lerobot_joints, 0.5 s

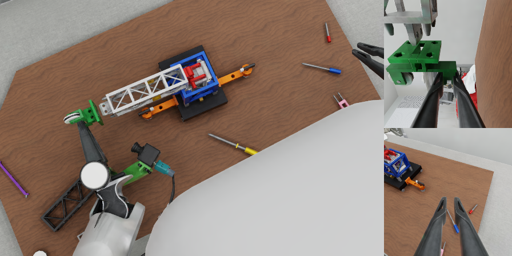R joints 25 -46 -20 -17 47 25 12, 243 -282 174, 85 37 -37, 40 -92 -1, 10. L joints -33 25 -66 29 50 35 39, 341 139 95, 100 -5 0, 0 0 -100, 12. Camera 151 45 817, 15 -8 -99, -45 -89 0
{"right_j1.pos": 24.7, "right_j2.pos": -46.3, "right_j3.pos": -20.1, "right_j4.pos": -16.8, "right_j5.pos": 47.3, "right_j6.pos": 24.9, "right_j7.pos": 12.5, "right_grip.pos": 25, "left_j1.pos": -33.4, "left_j2.pos": 25.1, "left_j3.pos": -66.1, "left_j4.pos": 28.6, "left_j5.pos": 50.3, "left_j6.pos": 34.9, "left_j7.pos": 38.9, "left_grip.pos": 28}

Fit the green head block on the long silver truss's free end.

{"right_j1.pos": 24.7, "right_j2.pos": -46.3, "right_j3.pos": -20.1, "right_j4.pos": -16.8, "right_j5.pos": 47.3, "right_j6.pos": 24.9, "right_j7.pos": 12.5, "right_grip.pos": 25, "left_j1.pos": -33.5, "left_j2.pos": 24.9, "left_j3.pos": -66.4, "left_j4.pos": 28.3, "left_j5.pos": 50.8, "left_j6.pos": 34.4, "left_j7.pos": 39.2, "left_grip.pos": 0}
